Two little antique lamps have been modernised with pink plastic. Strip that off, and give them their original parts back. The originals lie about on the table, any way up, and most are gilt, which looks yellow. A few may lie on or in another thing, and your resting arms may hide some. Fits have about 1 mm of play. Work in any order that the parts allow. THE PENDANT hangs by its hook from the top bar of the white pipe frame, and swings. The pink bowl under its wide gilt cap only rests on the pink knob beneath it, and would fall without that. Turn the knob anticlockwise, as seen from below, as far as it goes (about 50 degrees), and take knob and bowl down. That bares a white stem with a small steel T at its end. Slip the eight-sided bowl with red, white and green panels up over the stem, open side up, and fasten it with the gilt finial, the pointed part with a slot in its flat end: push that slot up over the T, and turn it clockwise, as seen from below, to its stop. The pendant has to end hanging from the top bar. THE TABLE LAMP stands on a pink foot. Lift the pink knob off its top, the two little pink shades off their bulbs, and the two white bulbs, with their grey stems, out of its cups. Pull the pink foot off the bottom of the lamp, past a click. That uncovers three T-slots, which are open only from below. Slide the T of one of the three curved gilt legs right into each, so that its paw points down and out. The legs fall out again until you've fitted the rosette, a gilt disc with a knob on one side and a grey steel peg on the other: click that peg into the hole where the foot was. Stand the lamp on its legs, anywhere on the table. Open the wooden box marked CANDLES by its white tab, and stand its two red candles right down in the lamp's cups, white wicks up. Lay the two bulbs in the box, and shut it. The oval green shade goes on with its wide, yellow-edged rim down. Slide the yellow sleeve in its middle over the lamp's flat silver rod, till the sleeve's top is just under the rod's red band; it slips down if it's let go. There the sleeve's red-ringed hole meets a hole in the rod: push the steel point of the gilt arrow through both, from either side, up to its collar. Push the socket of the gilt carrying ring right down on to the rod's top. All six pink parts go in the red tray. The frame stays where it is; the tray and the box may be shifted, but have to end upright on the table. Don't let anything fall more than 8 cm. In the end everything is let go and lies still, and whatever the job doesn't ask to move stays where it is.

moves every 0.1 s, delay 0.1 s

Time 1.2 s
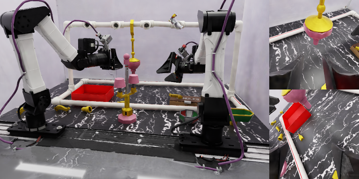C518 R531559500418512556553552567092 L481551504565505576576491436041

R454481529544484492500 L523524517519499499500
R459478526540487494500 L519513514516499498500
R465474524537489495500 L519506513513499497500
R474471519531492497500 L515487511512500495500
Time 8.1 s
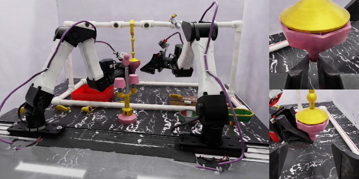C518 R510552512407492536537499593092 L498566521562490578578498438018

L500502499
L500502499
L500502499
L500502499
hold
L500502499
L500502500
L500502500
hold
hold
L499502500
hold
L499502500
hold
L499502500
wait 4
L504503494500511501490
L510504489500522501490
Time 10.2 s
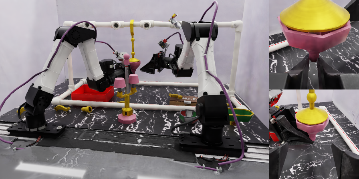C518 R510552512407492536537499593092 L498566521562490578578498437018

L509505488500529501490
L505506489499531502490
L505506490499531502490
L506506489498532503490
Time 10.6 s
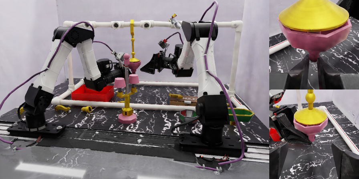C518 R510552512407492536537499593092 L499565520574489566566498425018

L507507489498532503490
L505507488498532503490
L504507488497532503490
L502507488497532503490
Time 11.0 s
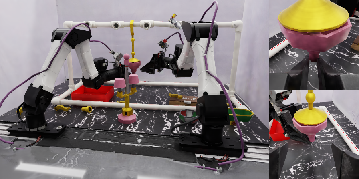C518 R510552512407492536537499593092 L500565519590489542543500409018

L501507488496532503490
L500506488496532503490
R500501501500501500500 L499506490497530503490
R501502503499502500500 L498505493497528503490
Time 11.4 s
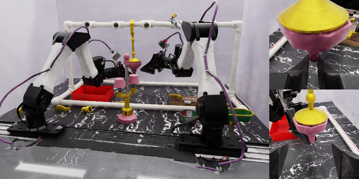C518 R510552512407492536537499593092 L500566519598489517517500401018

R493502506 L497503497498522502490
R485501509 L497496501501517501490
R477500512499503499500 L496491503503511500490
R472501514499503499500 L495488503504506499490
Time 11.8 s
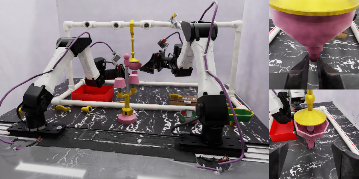C518 R509551513407492537537499593092 L501570517600491496496496400018

R472504514499503499500 L495492503503503499490
R475506516498504499500 L495495504503501499490
R477506515499503499500 L495495506503500499490
R477504513 L496494507504500499490
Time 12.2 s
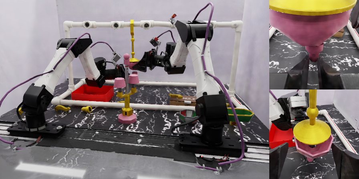C518 R499550516407492536536498593092 L501570516599492492491495401018

R484503510 L496490507504499498490
R491504506 L496489508505499498490
R498505505 L496488508505499498490
R501505505 L496487509505499498490
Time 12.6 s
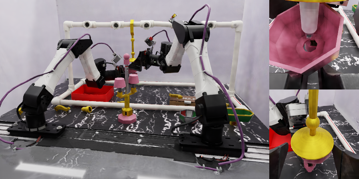C518 R494550517407493536536498593092 L501572516599492491491494401018

R500505504 L496488508505499498490
R500504504 L497491505503499498490
R500504503 L498494502
R500502502 L500496500
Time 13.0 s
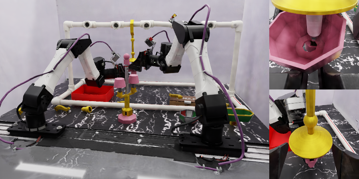C518 R495551518408493538538499593092 L500569518599491492492498400018

L501498499
hold
hold
hold
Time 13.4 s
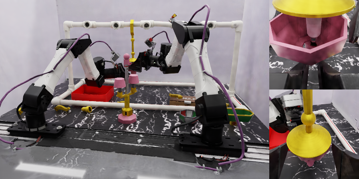C518 R495551518408494539539499592092 L500569518599490492492498400018

hold
R499499499500499500474
R499499499500499500474
R499499499500499500481
R499500499500499500491
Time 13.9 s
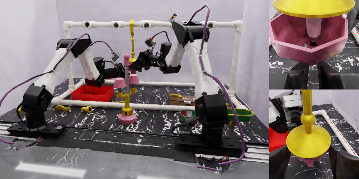C518 R495551519408494539539499592076 L500569518599490492492498400018

R499500499500499500491
R499500499500499500491
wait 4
L494505500501501502490
L489511498501502503490
L480514498501503505490
L471515498500503506490
L463516502495500507490
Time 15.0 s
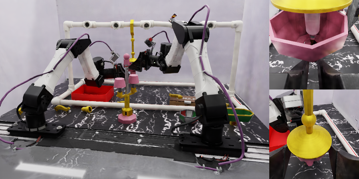C518 R494551518408494538538499593076 L498570518599492491491499400018

L458512505492497508490
R500498500502501501490 L464498505486492507490
R500496501 L471485505482488507490
R500501501503501501490 L475481500475483507490
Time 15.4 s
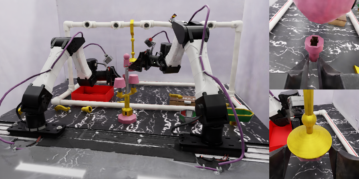C518 R494551518408494538538499593076 L486574521600498497497489401018

R501506501503501501490 L475485498469478508490
R501514501503501501490 L472497495463474510490
R501519501 L470507495458471511490
R501522498502500501490 L469514492455470511490
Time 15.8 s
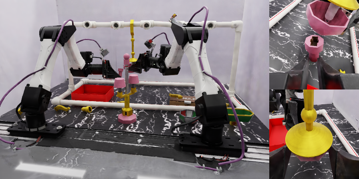C518 R494554519408493537538498593076 L480567521598506516517466408018

R500522496502499501490 L469518488454470511490
R508517491 L469519485455469510490
R515513486502498500490 L468518484456469510490
R528509482 L467519483456468509490
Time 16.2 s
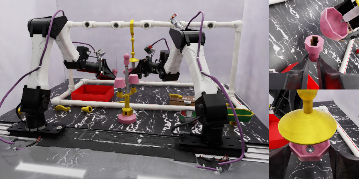C518 R494560518407493536537497593076 L472568519589526538545438436018

R536507481500500500490 L466521483456467509490
R542504486499502500490 L466522480457466509490
R541500490499504501490 L466523478457465509490
R527492492 L469518476461467508490
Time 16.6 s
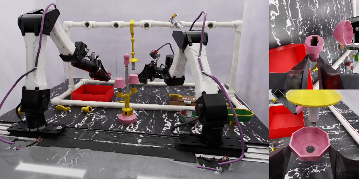C518 R502566514407495536536500593076 L464570516572548550564427478018

R514487492 L473513476465469507490
R507485493 L478508480471473506490
R505485494 L483503485476476505490
R505486495 L487500490481480503490
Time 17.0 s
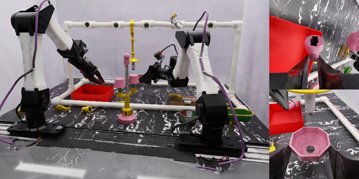C518 R506567514407494537537500593076 L456574511553569550570431521018

R505486495 L490498492484482502490
R505487496 L493499493485485501490
R505488499 L495499494486486501490
R504492501 L496500495487487501490
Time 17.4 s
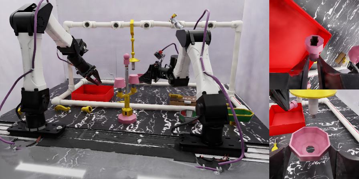C518 R506565512407493537537499593076 L452575509542578547565439544018

R503499501 L496502495487487501490
R501504500 L496505497487488501490
R500504500 L497506499488489500490
R500504500 L500508504491491500490
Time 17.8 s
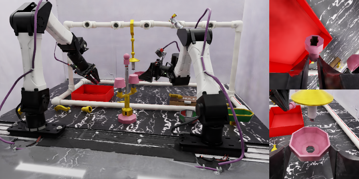C518 R507563512408492537538498593076 L449573509535582545559444558018

R500504500 L501513507494493499490
R500504500 L501522504495496499490
R500504500 L502528503497498499490
R500503500 L502533501
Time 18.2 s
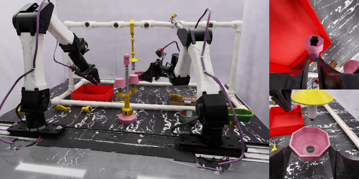C518 R507563512408492537538498593076 L449576511533584543555446564018

R500503500 L501539498
R500503500 L500543492495500501490
R500503500 L499543489494500501490
R500503500 L500531491495500501516
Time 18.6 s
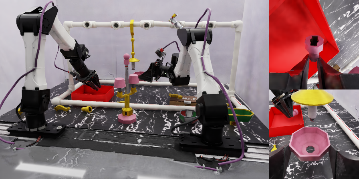C518 R507563512408492537538498593076 L449584511532585542554447566018

R500503500 L500521492496501500516
R500503500 L501513494497501500514
R500503500 L501510495
R500503500 L501511494
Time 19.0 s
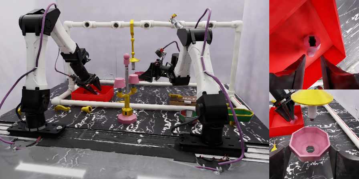C518 R507563512408492537538498593076 L449588511531586541554449567032

R500503500 L501511494
R500503500 L500510494
R500503500 L500508494
R500502500 L500505495
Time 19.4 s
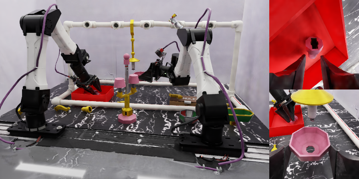C518 R507563512408493537538498593076 L449590510531587539554450567032

R500502500 L500502497
R500502500
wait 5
R494511491497498495490 L500493494498500500500
R489521482495496491490 L498486490496500501500
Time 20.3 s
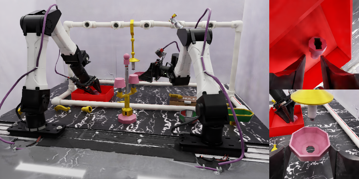C518 R507563512408493538538499593076 L449591509531587538554451568032

R481523467493495487490 L498477491496500501500
R475512458495493486490 L498467495
R461494449499491484490 L497458500502499502500
R452483448502491483490 L496454505506499503500
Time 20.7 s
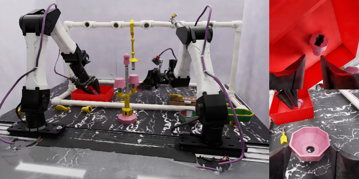C518 R504575502406508534534508594076 L448589506530589533555455570032

R444487456501492480490 L491458497506499505500
R440496463498493478490 L487465489505499507500
R437500480498494476490 L482471482504500508500
R436494496500496475490 L479476477503501509500
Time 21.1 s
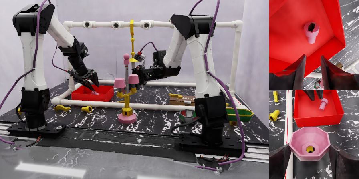C518 R486572487406525522524505597076 L447580505528588537555453569032

R435485510504496476490 L475482471501503509500
R435487516504496477490 L470486468499504510500
R448508514499496476490 L463485468498506511500
R460525511494497475490 L456484469498507512500
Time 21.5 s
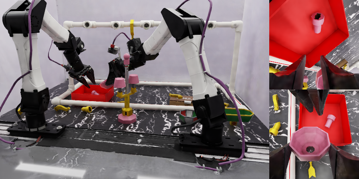C518 R463566490411542518518497598076 L442574498525589538560455566032

R477527509492498477490 L452486475498507512500
R485519508491498480490 L451489479498507511500
R485497516498499488490 L458495485497505509500
R479477523504499496490 L466498490497504507500
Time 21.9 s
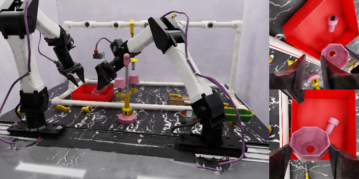C518 R454574494420559512516501599076 L431571493520591536566460564032

R481487516506498499490 L480495494499503505500
R486503508505497500490 L489494497500503504500
R492522498502497499490 L494493499500502503500
R493531495501497499490 L495492500
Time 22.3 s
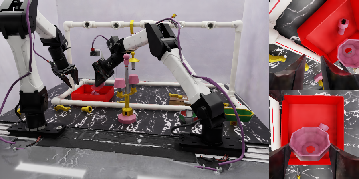C518 R451573501423562514517499599076 L424573491517593533570465563032

R494533494501498499490 L495492501
R494530494501498499490 L495492501
R491515498503497501516 L495492502
R492508499503498501516 L496494502
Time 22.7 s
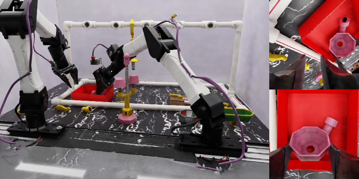C518 R452582499424564511516502599077 L423572490517593532571466562032

R494507500503498500514 L497496501
R493503500503498501500 L498498501
R492498501504498501500
R492497501504498501500
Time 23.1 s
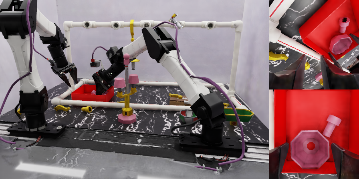C518 R452585498425565510516502599091 L423571490516594532571467563032

R493498501503498501500
R493498500502499501500
R495498500
R497496501
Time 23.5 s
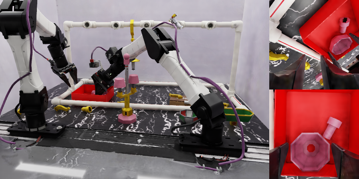C518 R451586498425565511514501599091 L423571490516594532571467563032

R499495502
R500495502
R500496502
R500496502
R500496501
R500496501
R500496501
R500496501
R500496501
R500496501
R500496501
R500497501
R500497501
R500498500
hold
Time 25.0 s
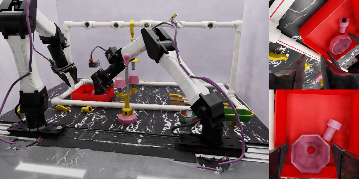C518 R450585498424564511514500599091 L422571491516593532571467562032

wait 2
R503493496498500499500
R506487492496500497500
R509476502500505495500 L498500499499497500500
R512465514504509493500 L497501499499494501500
R514460502508514489460 L500502493498487502512
